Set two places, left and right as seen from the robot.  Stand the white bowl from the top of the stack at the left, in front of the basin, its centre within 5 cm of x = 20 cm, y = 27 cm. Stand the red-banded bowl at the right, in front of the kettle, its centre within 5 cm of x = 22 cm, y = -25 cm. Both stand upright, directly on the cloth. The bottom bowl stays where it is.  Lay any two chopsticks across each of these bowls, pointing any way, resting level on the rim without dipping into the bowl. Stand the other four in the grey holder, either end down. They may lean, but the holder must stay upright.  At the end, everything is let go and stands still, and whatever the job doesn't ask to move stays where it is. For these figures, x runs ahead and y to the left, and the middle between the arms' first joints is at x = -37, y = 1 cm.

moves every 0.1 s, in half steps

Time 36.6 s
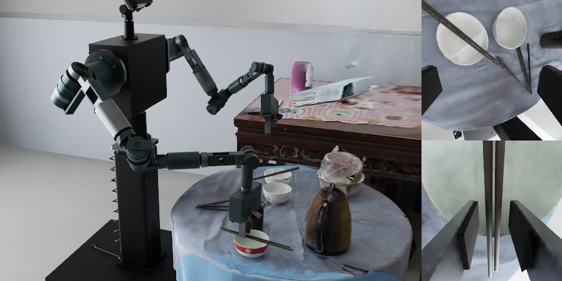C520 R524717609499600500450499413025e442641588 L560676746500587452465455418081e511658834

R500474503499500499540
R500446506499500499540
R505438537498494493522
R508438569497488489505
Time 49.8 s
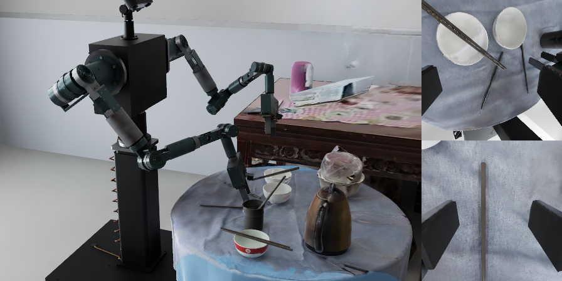C520 R532720683534594494488498401061e442659631 L560676746500587452465455418081e511658834

hold
hold
hold
R493508505502500510461
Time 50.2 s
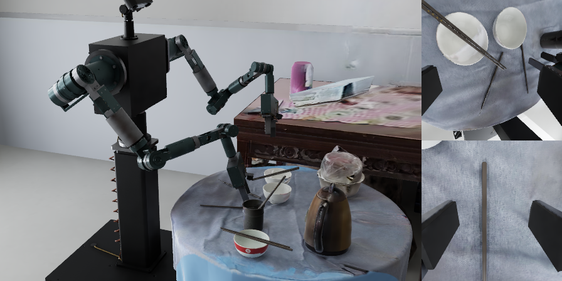C520 R531720683533594495488499401049e442659632 L560676746500587452465455418081e511658834

R485518508502500518461
R486516506501500517484
R486514509501500517500
R485518511504500520500
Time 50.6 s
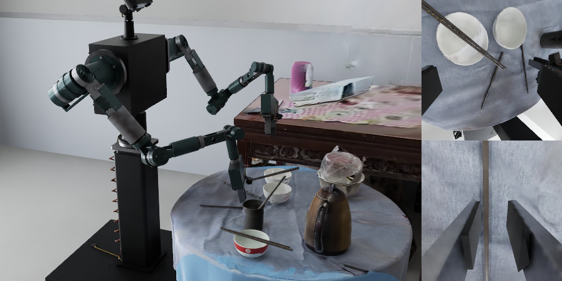C520 R528724684519598496488499401022e445656636 L560676746500587452465455418081e511658834

R485518511504500520500e523474513
R488512508502502515500e523476507
R492514503501500514500
R489520506502500515500
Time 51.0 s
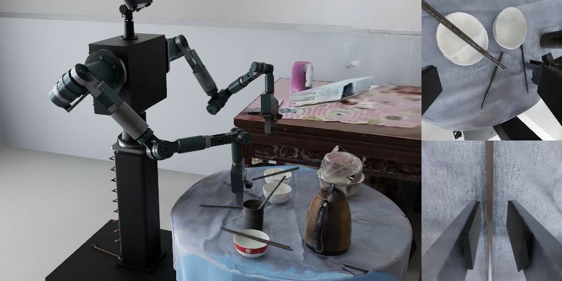C520 R525728686508600498488499401022e449652639 L560676746500587452465455418081e511658834

R488522508502500515500
R490514505502500510500
R497516503
R500524500
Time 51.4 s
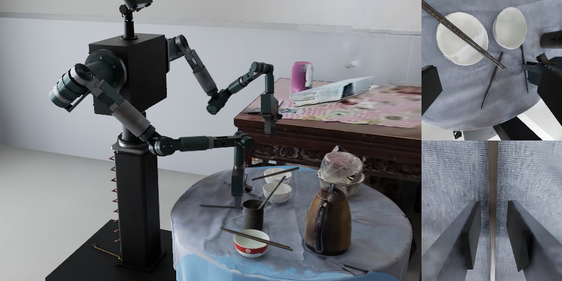C520 R523732687500600499487499401022e451649642 L560676746500587452465455418081e511658834

R497520500e507492498
R499510501e508490497
R503504497
R501502499499500501479
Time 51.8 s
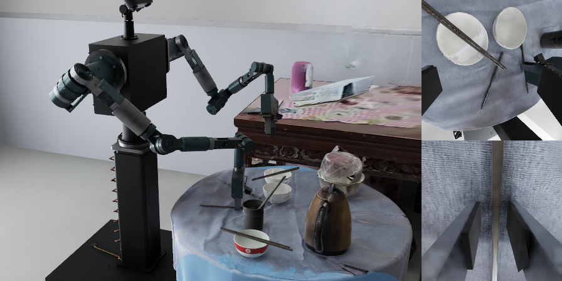C520 R523734688500600500488500401014e452648642 L560676746500587452465455418081e511658834

R500500500500500500479
hold
hold
hold
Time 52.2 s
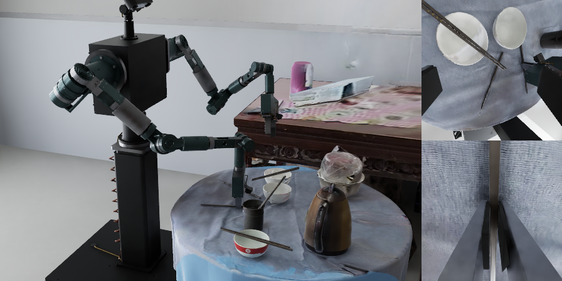C520 R524734688501600500488500401006e452648642 L560676746500587452465455418081e511658834

R501470499
R503440497
R514422478496502486496
R525408458493504475496
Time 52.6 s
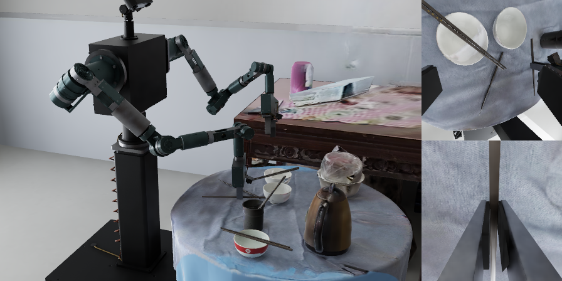C520 R525722686505600499487500401006e452649638 L560676746500587452465455418081e511658834

R527406449493504472496
R528408447493504469496
R528408447493504469496e501488431
R528408447491504471496e505480435
